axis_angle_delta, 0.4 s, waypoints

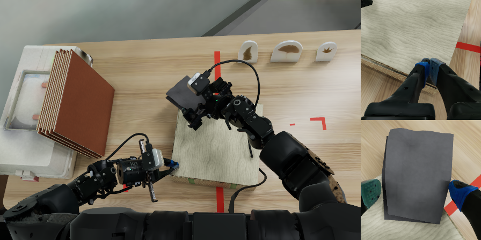R 397 57 103, 48 58 -66, 75 -66 -3, 81. L 204 107 101, 24 -83 -50, -96 -27 -1, 0. Camera 1 5 928, 37 10 -92, 2 -99 -11

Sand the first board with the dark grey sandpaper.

right position: 0.6 2.7 -0.4; rotation: -0.81 -0.58 0.13 2.4; gripper: 5.0
left position: -0.2 0.3 -0.6; rotation: 0.97 0.23 -0.04 1.5
